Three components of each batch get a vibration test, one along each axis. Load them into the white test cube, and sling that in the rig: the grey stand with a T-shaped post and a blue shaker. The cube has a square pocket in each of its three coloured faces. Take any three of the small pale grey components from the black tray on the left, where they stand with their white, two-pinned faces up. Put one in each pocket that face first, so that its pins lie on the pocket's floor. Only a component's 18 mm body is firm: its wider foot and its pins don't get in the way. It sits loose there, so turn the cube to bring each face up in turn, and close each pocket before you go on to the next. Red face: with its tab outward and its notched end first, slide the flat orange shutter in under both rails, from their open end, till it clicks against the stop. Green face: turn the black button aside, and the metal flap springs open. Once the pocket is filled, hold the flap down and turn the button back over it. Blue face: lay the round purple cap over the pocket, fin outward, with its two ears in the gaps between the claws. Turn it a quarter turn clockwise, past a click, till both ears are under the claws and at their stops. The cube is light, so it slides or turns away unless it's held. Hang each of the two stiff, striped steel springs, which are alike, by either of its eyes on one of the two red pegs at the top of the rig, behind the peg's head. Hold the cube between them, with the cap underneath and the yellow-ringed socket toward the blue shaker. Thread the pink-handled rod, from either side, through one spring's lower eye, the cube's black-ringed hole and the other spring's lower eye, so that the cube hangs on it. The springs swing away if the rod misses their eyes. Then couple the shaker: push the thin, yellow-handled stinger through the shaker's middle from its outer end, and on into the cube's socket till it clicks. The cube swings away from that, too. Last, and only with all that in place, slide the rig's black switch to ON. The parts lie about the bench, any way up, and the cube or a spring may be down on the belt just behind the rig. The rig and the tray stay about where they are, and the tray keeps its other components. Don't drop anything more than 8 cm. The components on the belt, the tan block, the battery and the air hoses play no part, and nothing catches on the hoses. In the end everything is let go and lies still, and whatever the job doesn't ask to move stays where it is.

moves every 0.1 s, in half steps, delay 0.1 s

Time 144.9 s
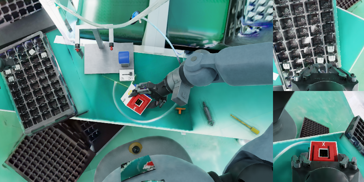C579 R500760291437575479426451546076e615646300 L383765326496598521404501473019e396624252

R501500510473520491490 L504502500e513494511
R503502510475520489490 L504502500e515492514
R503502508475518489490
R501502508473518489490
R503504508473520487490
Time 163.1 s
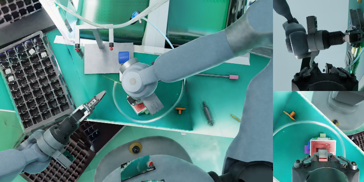C579 R505763295501600498417499444021e578644319 L477713293573477565510597524021e376655223

hold
hold
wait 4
R500488500
R500476500
R500456500
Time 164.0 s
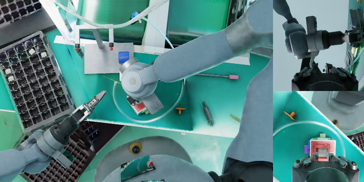C579 R505762295501600498417499444022e578643318 L477713293573477565510597524021e376655223

R500442500
R498454502
R498472502
R500488500
R500494502
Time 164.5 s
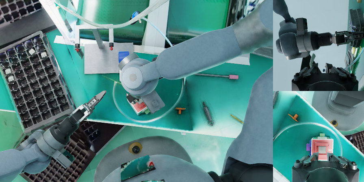C579 R504752294500600498418499443022e582637317 L477713293573477565510597524021e376655223

hold
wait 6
R529492495496516502500
R557486492490530501500
R545492495492520499500
R545502495494520499512
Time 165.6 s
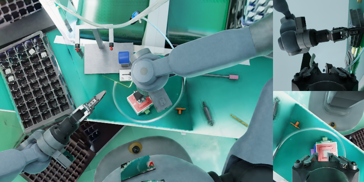C579 R512750294499600494411497455022e592637313 L477713293573477565510597524021e376655223

R561506490490530499512
R543506492492520499508
R541512494494518499511
R557518490490528499509
R545516491492522497506
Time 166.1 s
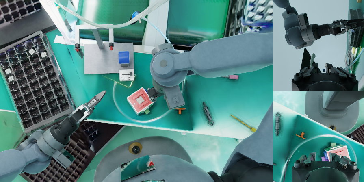C579 R525752292498599487403495477040e605639307 L477713293573477565510597524021e376655223

R541520490492520497509
R553526489490526497508
R547524491490522497505
R535524496492516497500
R533528495494516497500
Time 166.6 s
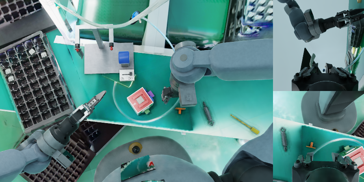C579 R534756290497598481400495493048e615642300 L477713293573477565510597524021e376655223

R533526495494516497500
R526522497496512498500
R520518498496510498500e507498495
R516514498496508498500e504498496
R512508501
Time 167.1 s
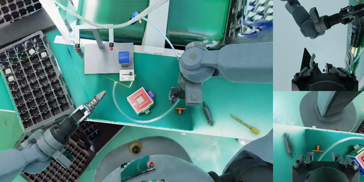C579 R541761289496597477400497504048e619643296 L477713293573477565510597524021e376655223

R510510499498504498500
R512512497498506498500
R514514497498506500500
R514514497498506500500
R510510499
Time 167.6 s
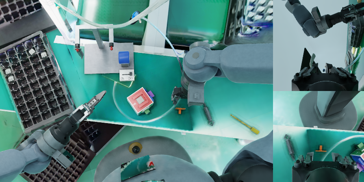C579 R543764289496597476400498508048e620644295 L477713293573477565510597524021e376655223

R504504500
hold
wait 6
R500528498
R498556496500500498500
R503552492
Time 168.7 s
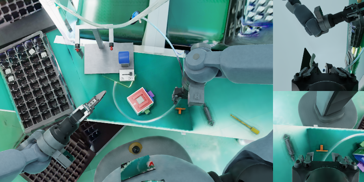C579 R543770289496597476400498510048e619646296 L477713293573477565510597524021e376655223

R501538492
R501528494
R501522494
R500512498502500500475
R500504498502500500475
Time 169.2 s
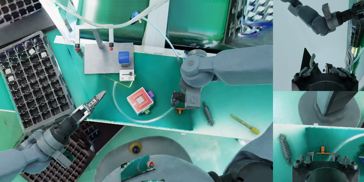C579 R543776288497597476400499510045e616648299 L477713293573477565510597524021e376655223

R498500496500500500483
R498500498498500500490
R498500498498500500490
R498500500500498500490
hold
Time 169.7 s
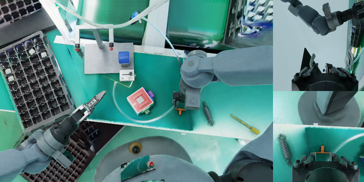C579 R543777287497597476401499510035e616648299 L477713293573477565510597524021e376655223

hold
R498488500
R498476500
R498456500
R496440500
R494452501
R494470501
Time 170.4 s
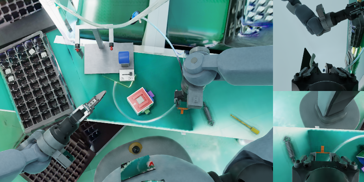C579 R544767287497597476400499510035e619646296 L477713293573477565510597524021e376655223

R496486500
R496494502
hold
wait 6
R480476502495508508490 L498498500488502495500
R461452506490514515490 L496498500479506490500
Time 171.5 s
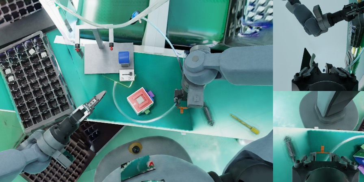C579 R543764287495597475401498511035e621645295 L477713293573477565511597522021e376654222

R460446516494514517490 L498492498479506490500
R460448516492516517490 L498494498479506492500
R457448512490518517490 L500492496477506490500
R462456516492514515490 L498492498479504490500
R460456514490514517490 L498492498479506490500
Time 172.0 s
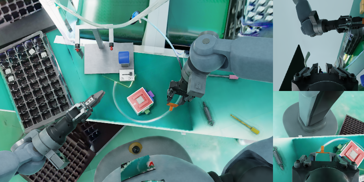C579 R531751289477592468404485525035e625643290 L476712293574484565520598501021e375649219

R454452515488518519490 L498494498475506487500
R462462516490514515490 L500494500479504490500
R462462514490514515490 L500492496479504492500
R454454513486518517490 L498492498475504489500
R464464514489514513490 L500492498481504490500
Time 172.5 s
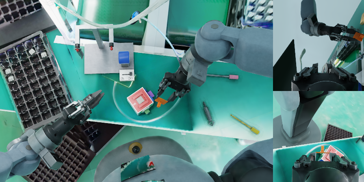C579 R520739291459583462412474540035e627643288 L475711293576492565529593478021e374643215

R462466516488512515490 L500492498479504490500
R452458515484516518490 L498494498473502489500
R465470512489512513490 L500492498481502492500
R465472512489512513490 L500492496479502490500
R451460511482516518490 L498494496473502489500
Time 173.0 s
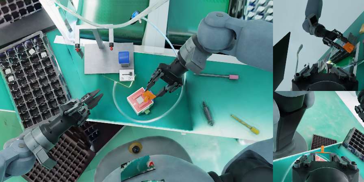C579 R509728293443571459422468553035e626643288 L474710292577498564537583458021e374638212

R465472510487512513490 L500492496481502492500
R465476510487510513490 L500492496481502492500
R450464513480514518490 L500494496471502489500
R467478513487510513490 L502492498481502492500
R467480511487510513490 L502492496483502492500e506478499
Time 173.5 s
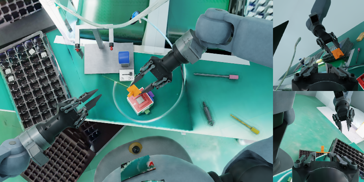C579 R498719296428554456434466567035e624644291 L474709292577506563544567440021e376629212

R457472510482512516490 L498498496475500489500e506474499
R467482511487508513490 L500494496481500492500
R473488509487506509490 L502494496483502494500
R471488509487506509490 L502496496484502494500
R475492507491506509490 L500496496488500497500e496498476
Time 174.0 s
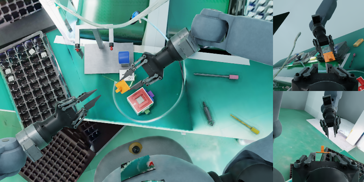C579 R489713298420540456443469576035e621645294 L473708292578511562548552430021e378623213

R481494506493506507490 L500498496488500497500e490510461
R485494505493504505490 L502492500492500495500
R487496505494502503490 L502492500494500495500
R492500503 L502496498e491516467
R492500503498502502490 L502498498490500497500e492514461
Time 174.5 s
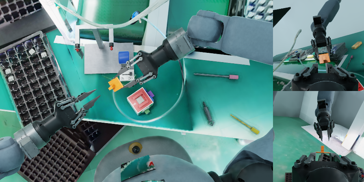C579 R485711299416532456447470579035e619647296 L473708291578514561550544426021e378623210

R490498503496504504490 L498494502483498492500
R490498503494504503490 L500492498481498494500
R492498503 L502496496484500496500e499500474
R496500504 L505496494490500497500e491520455
Re504516496 L498494502492498495500
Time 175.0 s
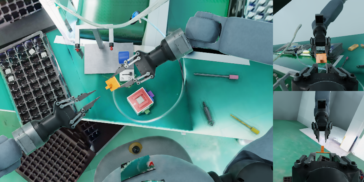C579 R483710299415529457449472581035e618648297 L472708291578519560553531421021e377622204

Re504516496 L502494500494500497500
R502504502 Le497508488
R502504502 Le495512485
R502504502 L502496500
R502504502 L504498498
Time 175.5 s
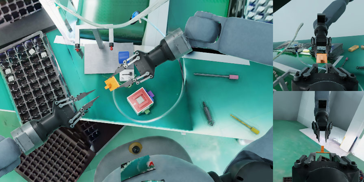C579 R482709299415529457449472581035e619649297 L472707291578520560554527420021e377624201

R502504502 L502498498
hold
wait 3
L515502508
L525504515500502498500
L527504513e488540503
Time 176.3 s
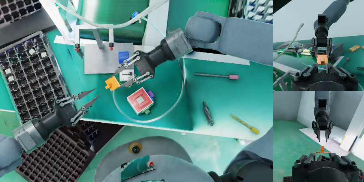C579 R483710299415529457449472582035e619649297 L475707293578519559553527420021e376625202

L519506514e487546489
L513502511
L509504507
L510504505e494524497
L509504507e493530491
